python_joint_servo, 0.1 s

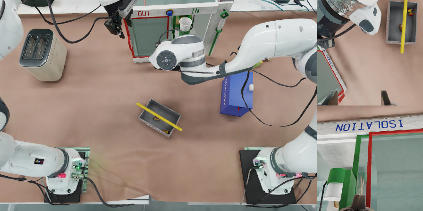R joints 1 47 68 -98 -99 106 -75, 565 -10 244, 74 -6 -67, 8 100 -1, 0. L joints -8 6 -25 -90 -8 97 84, 478 170 433, -7 -16 -98, -90 44 0, 55. Camera -50 34 1037, 33 1 -94, -1 -100 -1
right.servo_j([0.021, 0.827, 1.179, -1.705, -1.722, 1.850, -1.314])
right.gripper.move(0.000)
left.servo_j([-0.140, 0.098, -0.441, -1.573, -0.132, 1.698, 1.468])
left.gripper.move(0.055)

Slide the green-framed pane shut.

right.servo_j([0.008, 0.846, 1.136, -1.697, -1.748, 1.897, -1.304])
